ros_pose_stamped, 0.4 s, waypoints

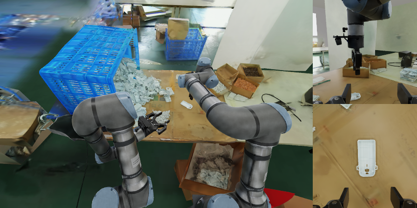R 710 -214 138, 0 0 -100, 81 -59 0, 64. L 450 4 223, 64 -77 0, -77 -64 0, 71. Camera -61 47 982, 63 1 -78, 5 -100 2
right_pose: {position: {x: 0.7098, y: -0.2138, z: 0.1383}, orientation: {x: -0.891, y: -0.455, z: 0.001, w: 0.001}}
right_gripper: {position: 0.0639}
left_pose: {position: {x: 0.4504, y: 0.0037, z: 0.2227}, orientation: {x: 0.639, y: -0.300, z: 0.640, w: 0.303}}
left_gripper: {position: 0.0706}

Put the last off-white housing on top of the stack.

right_pose: {position: {x: 0.7294, y: -0.1824, z: 0.0372}, orientation: {x: -0.891, y: -0.455, z: 0.001, w: 0.001}}
left_pose: {position: {x: 0.4505, y: 0.0038, z: 0.2227}, orientation: {x: 0.640, y: -0.299, z: 0.639, w: 0.303}}
left_gripper: {position: 0.0701}
